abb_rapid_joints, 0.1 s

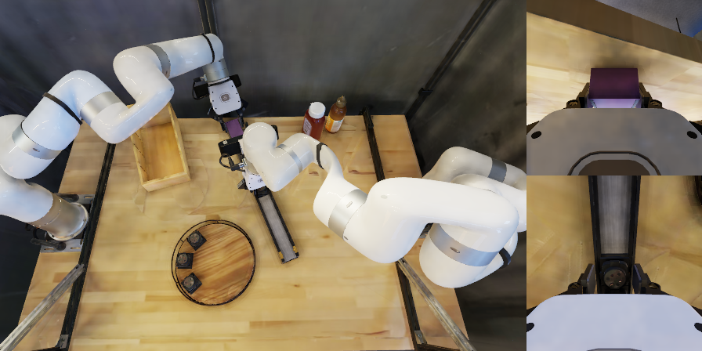R joints 61 60 -81 60 66 68 20, 72 -64 61, 1 0 -100, -33 94 0, 48. L joints 30 62 29 115 -60 90 -39, 325 28 27, -63 -22 -74, 34 -94 0, 54. Camera -285 -63 890, 43 -1 -90, -4 -100 -1
T_ROB_R: MoveAbsJ [61.1,60.3,-81.0,60.2,66.2,67.9,20.2], vmax, fine, tool0;
T_ROB_R: g_MoveTo 47.7;
T_ROB_L: MoveAbsJ [30.0,61.6,29.2,115.1,-60.2,89.6,-39.3], vmax, fine, tool0;
T_ROB_L: g_MoveTo 54.1;

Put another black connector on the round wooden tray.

T_ROB_R: MoveAbsJ [61.0,60.3,-81.0,60.3,66.2,67.9,20.2], vmax, fine, tool0;
T_ROB_R: g_MoveTo 44.4;
T_ROB_L: g_MoveTo 12.5;
